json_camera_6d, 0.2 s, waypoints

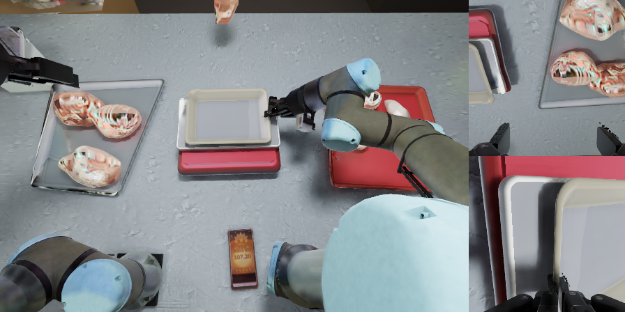R 110 -138 735, -55 10 83, -83 -19 -53, 5. L -344 -143 428, 2 -11 99, -100 -4 2, 87. Camera 767, -1 -39 -92
{"right": {"position": [0.110, -0.138, 0.735], "rotation": [-0.105, 0.976, -0.188, -0.825, -0.191, -0.531], "gripper": 0.005}, "left": {"position": [-0.344, -0.143, 0.428], "rotation": [-0.043, 0.993, 0.110, -0.999, -0.045, 0.016], "gripper": 0.087}}

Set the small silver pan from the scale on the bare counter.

{"right": {"position": [0.110, -0.137, 0.736], "rotation": [-0.105, 0.975, -0.198, -0.825, -0.197, -0.530], "gripper": 0.000}, "left": {"position": [-0.344, -0.143, 0.428], "rotation": [-0.043, 0.993, 0.110, -0.999, -0.045, 0.016], "gripper": 0.088}}
